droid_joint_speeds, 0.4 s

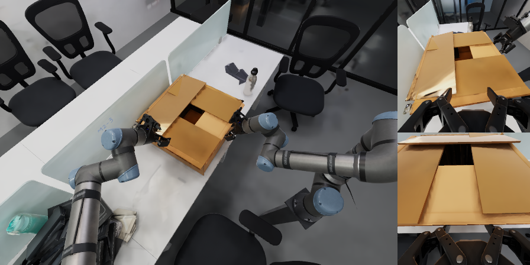R joints -58 -95 -126 -15 88 4, 559 -299 178, 51 26 -82, 46 -89 0, 87. L joints -103 -112 -82 -52 57 50, 646 43 310, 21 -61 -76, -94 -33 1, 87. Camera 172 115 1107, 43 -25 -87, -50 -87 0

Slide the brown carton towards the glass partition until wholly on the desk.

[0.00, 0.00, -0.05, 0.05, 0.00, 0.00, 0.00, 0.00, 0.00, 0.00, 0.00, 0.00, 0.00, 0.00]
